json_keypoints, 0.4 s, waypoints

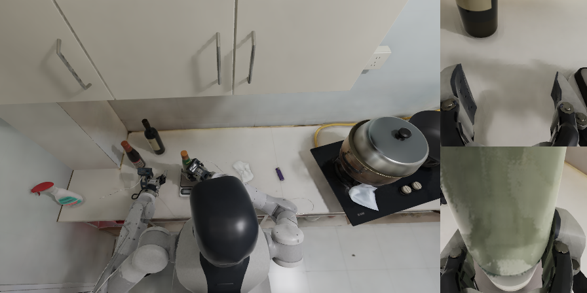R 407 170 141, 53 82 -20, 84 -54 0, 68. L 423 329 80, 95 -16 -27, -13 -98 13, 82. Camera -102 -12 1220, 50 0 -86, -3 -100 -2
{"right": {"points": [343.3, 71.0, 164.9, 370.1, 193.6, 141.0, 443.7, 146.3, 141.4]}, "left": {"points": [309.2, 348.8, 112.0, 416.4, 279.3, 86.6, 430.0, 379.1, 73.6]}}

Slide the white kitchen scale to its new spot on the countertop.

{"right": {"points": [343.7, 71.2, 144.0, 387.4, 182.7, 119.1, 426.6, 157.6, 119.1]}, "left": {"points": [305.2, 408.2, 112.2, 432.2, 367.8, 90.7, 410.1, 489.6, 87.8]}}
